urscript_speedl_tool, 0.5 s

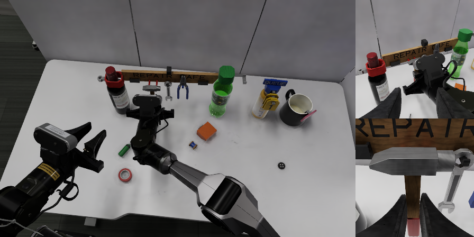R -81 783 475, 3 36 93, 100 0 -3, 12. L -193 595 272, 44 34 83, 88 -1 -47, 36. Camera 938, 0 89 46, 100 0 0

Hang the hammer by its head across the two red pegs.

speedl(in_tool([0.005, 0.002, 0.010, 0.00, -0.01, 0.01]), a=5) # right
rq_move(255) # right
speedl(in_tool([0.000, 0.000, 0.000, 0.00, 0.00, 0.00]), a=5) # left
rq_move(163) # left
